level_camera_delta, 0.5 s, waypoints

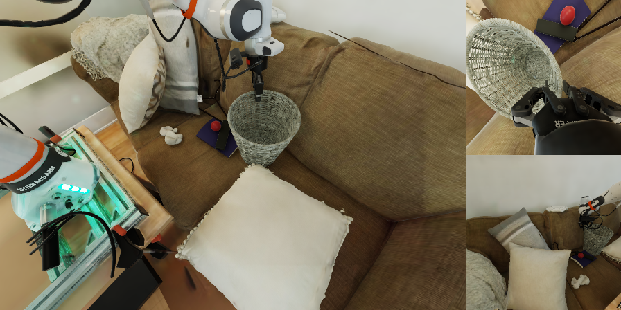R 53 495 559, 0 97 -24, -7 24 97, 41. Camera 719, -9 87 49, 99 10 0

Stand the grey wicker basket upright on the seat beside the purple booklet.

R505504504501500498459
